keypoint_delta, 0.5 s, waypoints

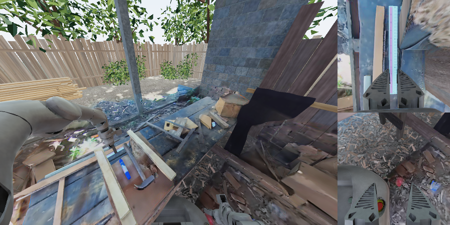R 321 926 186, 0 94 34, 100 0 1, 119. L -444 698 489, 0 100 0, 68 0 -73, 26. Base. Camera 749, 0 54 84, 100 -1 0

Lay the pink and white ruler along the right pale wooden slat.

R500500500 L465308540499499509497499492 B500500500
